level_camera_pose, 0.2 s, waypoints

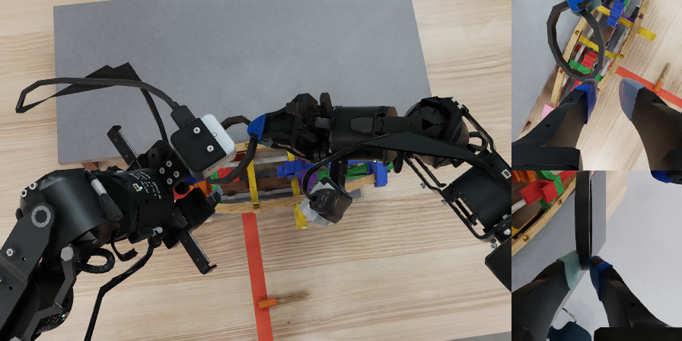R 0 644 220, -88 45 16, -45 -89 0, 9. L -50 612 149, 48 82 32, 58 -1 -82, 19. Camera 824, 0 97 26, 100 0 0
R500661305412545516455411500009 L488653287548582532558499418019

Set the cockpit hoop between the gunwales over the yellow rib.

R504659304412545516455411499000 L481654283552581529564486424020
